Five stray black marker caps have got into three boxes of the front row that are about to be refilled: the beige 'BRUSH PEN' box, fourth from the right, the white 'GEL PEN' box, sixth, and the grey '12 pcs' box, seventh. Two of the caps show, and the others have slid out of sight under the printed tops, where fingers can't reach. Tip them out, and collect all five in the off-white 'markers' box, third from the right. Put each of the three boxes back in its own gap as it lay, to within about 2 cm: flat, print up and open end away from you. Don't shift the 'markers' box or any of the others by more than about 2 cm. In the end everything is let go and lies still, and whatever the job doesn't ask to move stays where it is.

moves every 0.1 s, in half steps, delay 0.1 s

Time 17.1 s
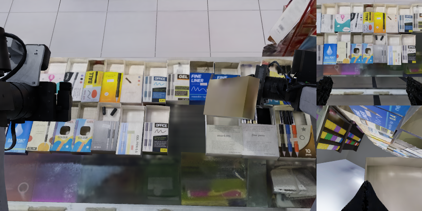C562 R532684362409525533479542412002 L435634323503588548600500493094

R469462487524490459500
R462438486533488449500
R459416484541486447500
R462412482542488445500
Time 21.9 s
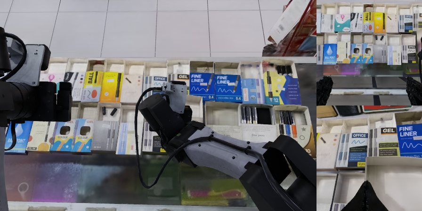C562 R493694351494565576599512498002 L435634323503588548600500493094

R505492507504504495500
R505494504
R501496503
hold
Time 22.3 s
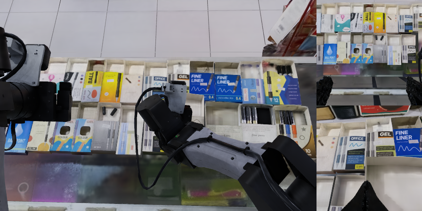C562 R494694351497563578600509497002 L435634323503588548600500493094

R497498501
R497498501
R496496500
R497498501
R497498501
hold
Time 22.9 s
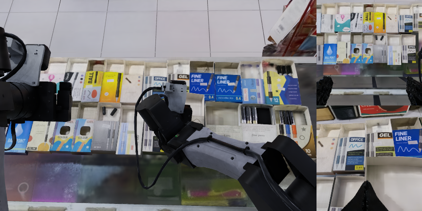C562 R494693352497562578600509496002 L435634323503588548600500493094

hold
R499510497
R499520497
R499528497
R499532497
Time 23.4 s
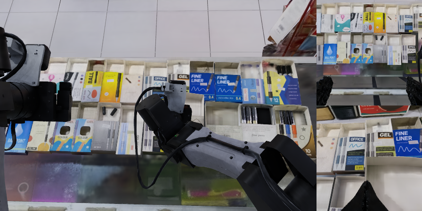C562 R493694352498563578600509496002 L435634323503588548600500493094

R503526499
R508520497
R513518495
R518520495
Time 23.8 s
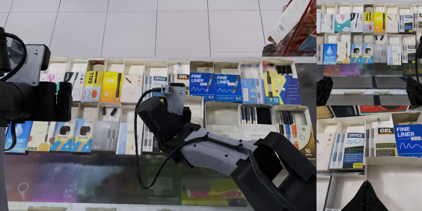C562 R494697352498563578600508496002 L435634323503588548600500493094

R512520497
R505520498502498501500
R503528499502498496500
R504538497500498491500
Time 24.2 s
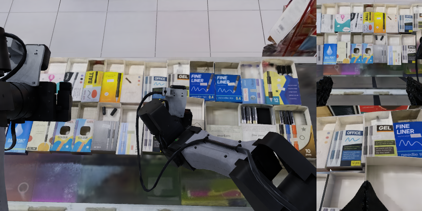C562 R494699351498563578600508496002 L435634323503588548600500493094

R505540498500498487500
R507534499501500485500
R504524502502500486500
R498514504506500487500
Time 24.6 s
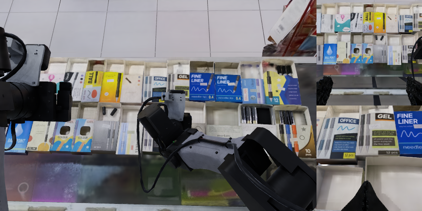C562 R495706351501565576600502497002 L435634323503588548600500493094

R498506504505500494500
R499502502
R502502501501500498514
R502502501501500498507
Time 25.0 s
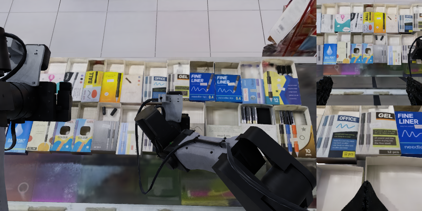C562 R495707351504564577600498497003 L435634323503588548600500493094

hold
hold
hold
hold
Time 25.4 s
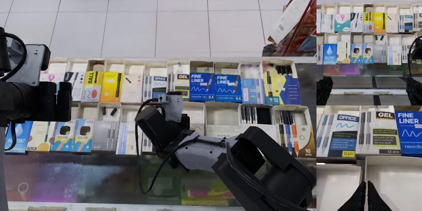C562 R495707351504564577600498497006 L435634323503588548600500493094

hold
R502490501
R503480499
R501466498
R501448498
R500420500502500501511
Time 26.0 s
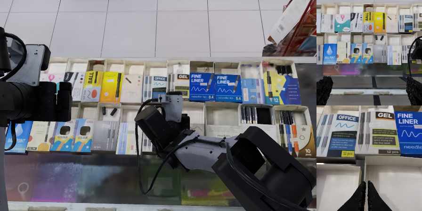C562 R495707351505564577600497497006 L435634323503588548600500493094

R499394502504500502511
R513376495500500504540
R529374485494500504540
R544390477488500501540
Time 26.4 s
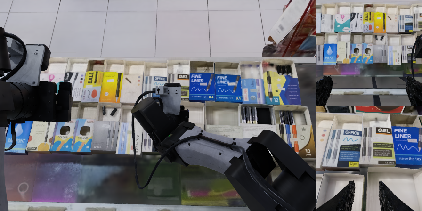C562 R494696352504563577600497497043 L435634323503588548600500493094

R561412470482500500540
R576430468480500499530
R583440462478498500512
R582446460479496501500 L514526502500500500460
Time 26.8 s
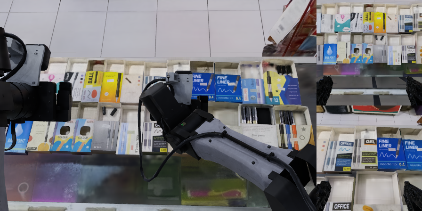C562 R502683350506567574600497495093 L435634323503588548600500493094

R583454456479496503500 L530552506503500499460
R585462452479494503500 L542572509503500499460
R589474450477494502500 L541568516509496500471
R589482445475494501500 L537558525515492501480
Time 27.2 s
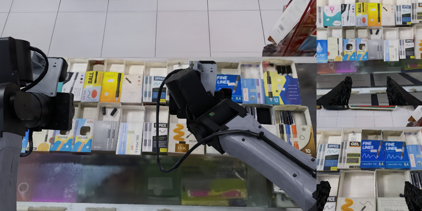C562 R514674348506571571600498494094 L441645322506590543599499490039

R587484444475494501500 L534558525517492502494
R585488443474492503500 L533558527518492500500
R586490442474492503500 L533560529518490500500
R584492441476492504500 L534560530518490500500
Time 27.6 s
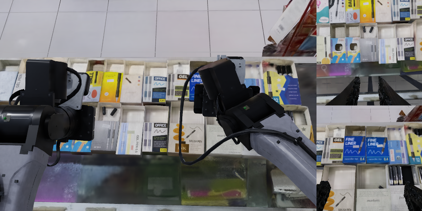C562 R528670345507576565600497493094 L448658322506590544599499489026

R581492439476490504500 L534560530518490500500
R578494440476490504500 L533560529518490500500
R576494439477490507500 L532558531519490498500
R573492442479490507500 L532560531519490498500
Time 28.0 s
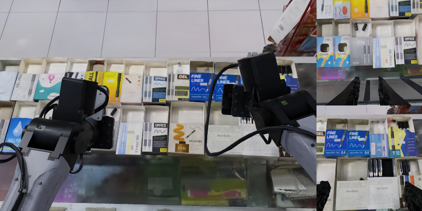C562 R544668341508581558600496492094 L454672323505589545599499490026

R570486443480488508500 L534560532519492498500
R561482447482488509500 L532558531517492497500
R536478457489488510500 L524540529514492498500
R525474463493488510500 L518536527514492498500
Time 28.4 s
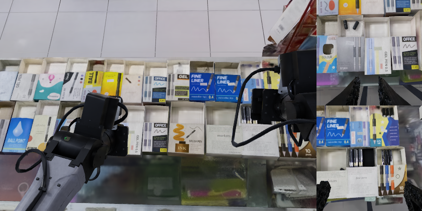C562 R558668336510587549599494491094 L460683325506587548599499490026

R519476465493488510500 L516532526512492499500
R521474466496490509500 L515536520509494500500
R519474469497492510500 L512534517506494501500
R509476471497492510500 L508528515509494500500
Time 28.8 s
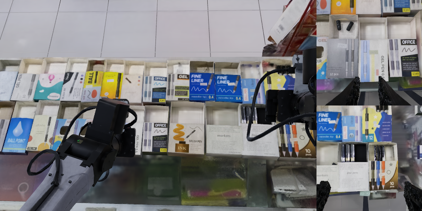C562 R564668334508589545600494493094 L463688326506586551600499491026

R504476473497492510500 L507522512507494499500
R501476476499494511500 L507520512506494501500
R500480478499494511500 L506520512504496500500
R502482477499496511500 L505522509504496502500
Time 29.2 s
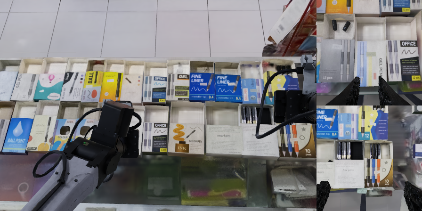C562 R568667333508590544600494494094 L465691327506585552600498492026

R501482479499496511500 L504524506504496502500
R496482480500496509500 L504518506
R489484481500496509500 L500512504
R486486482500496509500 L497508505
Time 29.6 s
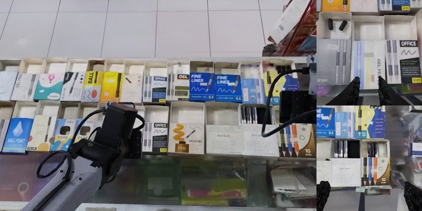C562 R570666332507590543600494494094 L466693328506585553600498492026

R485486484500496509500 L496508503
R485486484502496510500 L496508503
R485486484502496510500 L497510501
R489486486502498510500 L497508501
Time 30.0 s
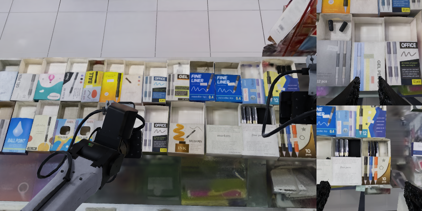C562 R569666332506590542600495495094 L466693328506584554600498492026

R492486489502498505500 L497504501
R495488493
R496494498
hold
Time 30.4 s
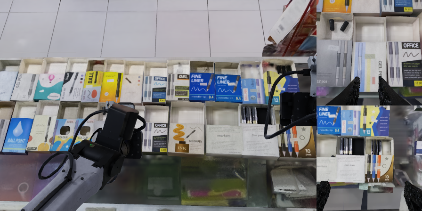C562 R568664330503590543600499496094 L465694328505584554600499493026

hold
hold
L501506530
L503512557
L505508571
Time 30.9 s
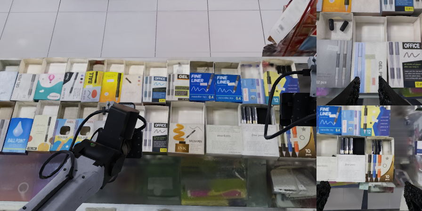C562 R568664330503590543600499496094 L465696329504585552600500494026

L510494594508502497500
L514486604512504494500
L516492596512506494500
L514510587509508495500
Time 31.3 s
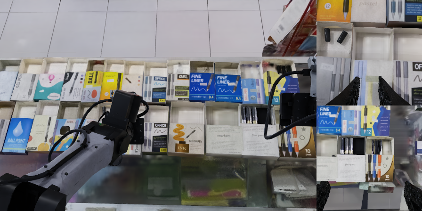C562 R568664330503590543600499496094 L465701340501586551600501497026

L515526580509510495500
L514526571507510495500
L513522555509508495500
L514514545510508494500
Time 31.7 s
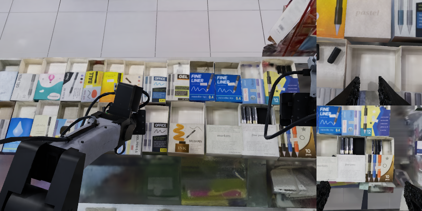C562 R568664330503590543600499496094 L465709348500587550600502497026

L514504527510508494500
L510502511507508495500
L506498487506508496500
L504500464504508497500
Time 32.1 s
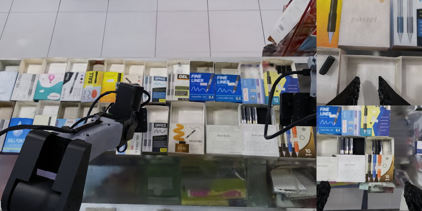C562 R568664330503590543600499496094 L466711351501585553600500497026

L505494453502508496500
L506488447502506496500
L508484460502506496500
L509484473502506496500
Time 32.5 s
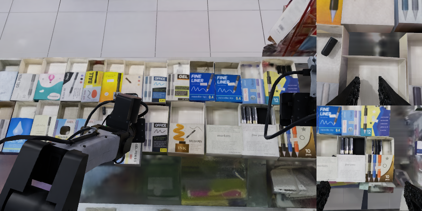C562 R568664330503590543600499496094 L465712344502584553600500496026

L507458477
L505434471
L505426449506502496540
L500436427508502497540
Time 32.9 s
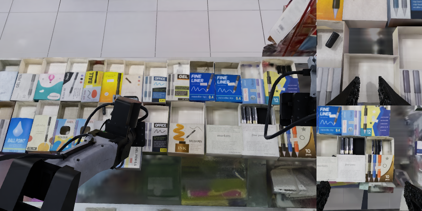C562 R568664330503590543600499496094 L466707341504583556600499494035

L495470431502500501540
L492488425501500503519
L491494422505498503511
L490510411510498503500
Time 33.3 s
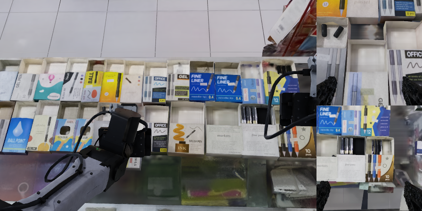C562 R568664330503590543600499496094 L466701331506580560600498493084

L490520415513498500500
L488536452511496501500
L493536488510494498500
L500524518511494496500
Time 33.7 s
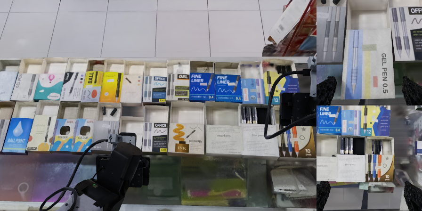C562 R568664330503590543600499496094 L465708317505579561600501491084

L508516526512496494500
L507506523512498494500
L506498520512498494500
L505492518509498495500
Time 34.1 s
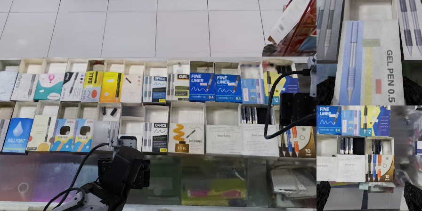C562 R568664330503590543600499496094 L465713318504578562600501493084

L503492512508498497500
L500492509505498498494
L499494506503498499494
L498496504503500499488
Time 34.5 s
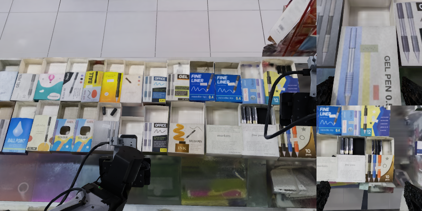C562 R568664330503590543600499496094 L465712319505576564600499493081

L498496504503500499488
L500496504502500501488
L501496503502500501488
L501496503500500500488
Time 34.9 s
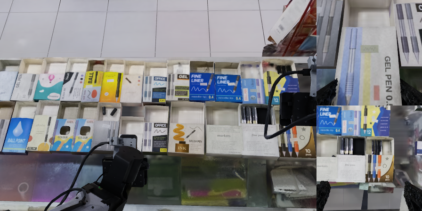C562 R568664330503590543600499496094 L465712319505576565600499493065

L501496503500500500489
L501496503500500500494
L501496503500500500494
L501480503500500500494
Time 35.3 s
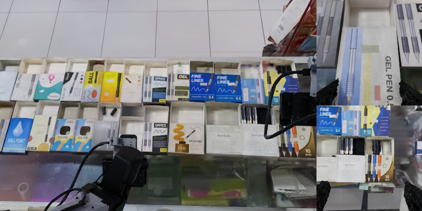C562 R568664330503590543600499496094 L465712319505576565600499493064

L501464503500500500504
L501424503
L501392503
L499418497
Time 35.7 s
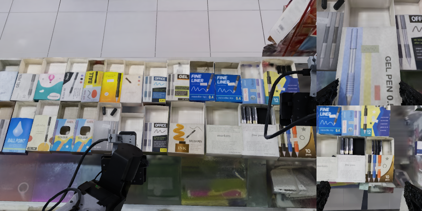C562 R568664330503590543600499496094 L466704320506574567600498493064

L494466486491500505500
L488514474483500507500
L489520477486500506500
L494510486492500503500
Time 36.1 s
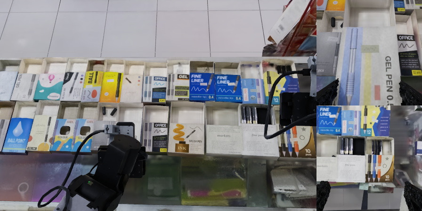C562 R568664330503590543600499496094 L466696321506574567600498493064

L497504492
L500502496
hold
L502496501
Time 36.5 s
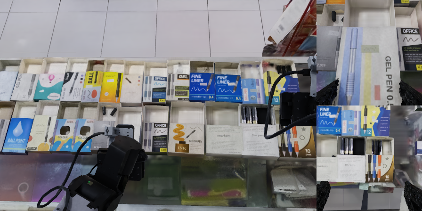C562 R568664330503590543600499496094 L465698319504576565600500493064

L502496501
L504494502
L505494503
L503494504
L503494504
L503494504
L504496502
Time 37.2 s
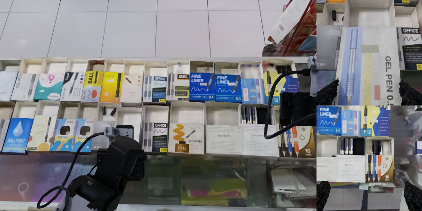C562 R568664330503590543600499496094 L465698319504576565600500493064

L504496502
L504498502
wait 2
L522484500489496490500
L546468498476494480500
L568458497467490473500
